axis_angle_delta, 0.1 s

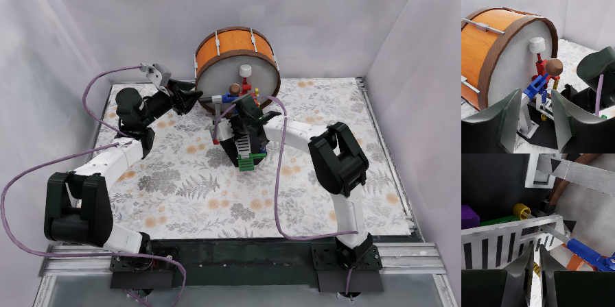R 470 1 79, 55 40 -73, 68 29 67, 5. L 424 139 301, 65 -75 13, -76 -65 1, 36. Camera -126 23 853, 51 2 -86, 0 -100 -2

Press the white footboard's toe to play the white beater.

right position: -0.9 -0.7 -2.8; rotation: -0.49 0.87 0.02 4.4; gripper: 0.5
left gripper: 3.6
